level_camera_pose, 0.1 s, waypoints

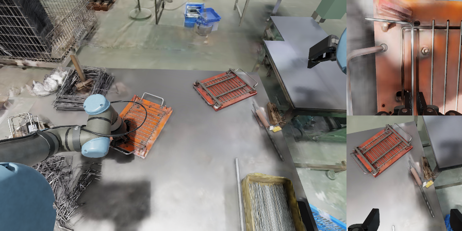R 394 283 362, 11 88 46, 97 0 -24, 88. L -223 734 410, 8 98 16, 40 -17 90, 11. Camera 768, 0 80 60, 100 0 0
R598571341511588546597500476088 L444683353508598516540483590011

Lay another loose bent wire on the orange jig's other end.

R598571340512588546597500475088 L444675352502600504541496591011
